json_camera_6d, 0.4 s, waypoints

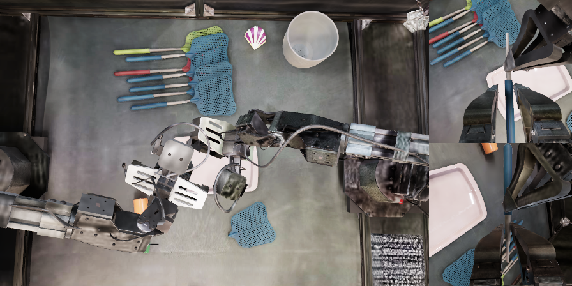R -47 4 695, -70 12 70, -70 -33 -64, 7. L -72 33 688, 20 -49 85, 93 36 -2, 20. Camera 854, 4 -10 -99
{"right": {"position": [-0.047, 0.004, 0.695], "rotation": [-0.148, 0.937, -0.315, -0.696, -0.325, -0.640], "gripper": 0.007}, "left": {"position": [-0.072, 0.033, 0.688], "rotation": [0.296, -0.794, -0.532, 0.934, 0.358, -0.015], "gripper": 0.020}}

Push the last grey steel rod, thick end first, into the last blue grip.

{"right": {"position": [-0.048, 0.003, 0.693], "rotation": [-0.152, 0.936, -0.317, -0.694, -0.330, -0.640], "gripper": 0.000}, "left": {"position": [-0.072, 0.032, 0.687], "rotation": [0.298, -0.793, -0.532, 0.933, 0.359, -0.013], "gripper": 0.020}}
